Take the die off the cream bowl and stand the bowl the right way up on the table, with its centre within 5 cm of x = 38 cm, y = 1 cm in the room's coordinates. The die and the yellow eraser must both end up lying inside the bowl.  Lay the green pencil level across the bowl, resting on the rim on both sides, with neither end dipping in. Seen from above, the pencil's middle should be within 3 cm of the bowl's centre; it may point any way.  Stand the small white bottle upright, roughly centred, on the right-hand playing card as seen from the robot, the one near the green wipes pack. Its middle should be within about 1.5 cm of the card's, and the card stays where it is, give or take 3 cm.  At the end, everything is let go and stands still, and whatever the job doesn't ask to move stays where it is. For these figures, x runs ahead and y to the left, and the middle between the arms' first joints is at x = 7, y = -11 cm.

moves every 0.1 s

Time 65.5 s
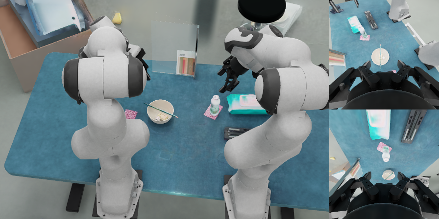C554 R557824521450586500500500400085e589706420 L480824513548585476454501411085e462706427

hold
hold
hold
hold
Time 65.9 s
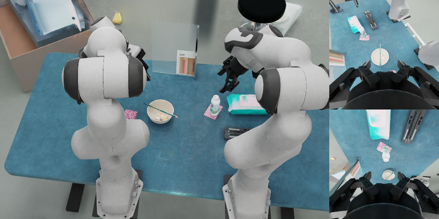C554 R557824521450586500500500400085e589706420 L480824513548585476454501411085e462706427

hold
hold
hold
hold
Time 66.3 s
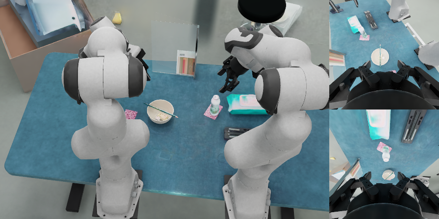C554 R557824521450586500500500400085e589706420 L480824513548585476454501411085e462706427

hold
hold
hold
hold
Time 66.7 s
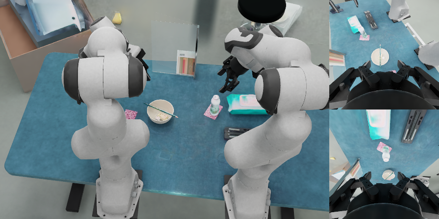C554 R557824521450586500500500400085e589706420 L480824513548585476454501411085e462706427

done
